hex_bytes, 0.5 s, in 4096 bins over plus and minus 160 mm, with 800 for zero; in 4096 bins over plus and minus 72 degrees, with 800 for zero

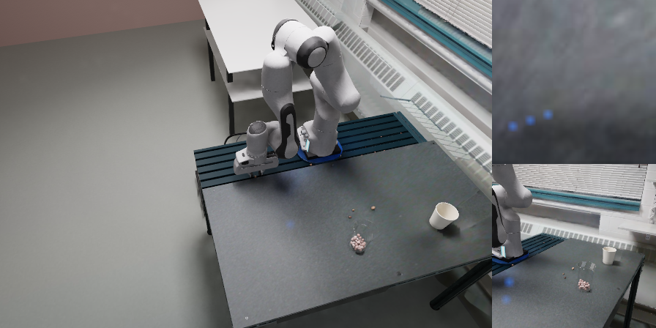R 45 1133 942, 0 100 0, -97 0 -25, 30. Camera 1151, 0 75 66, 100 0 0

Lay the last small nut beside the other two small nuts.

8028068447FB8007FCA07
